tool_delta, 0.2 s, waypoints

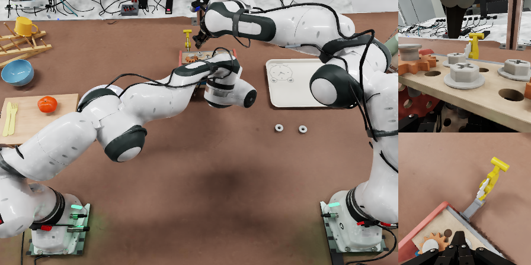R -22 868 831, -39 92 9, 69 22 69, 0. L -13 968 791, -50 43 75, 86 15 48, 32. Camera 1049, -2 90 44, 100 2 0

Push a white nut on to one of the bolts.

R499500500500500501500 L500500500499499501468
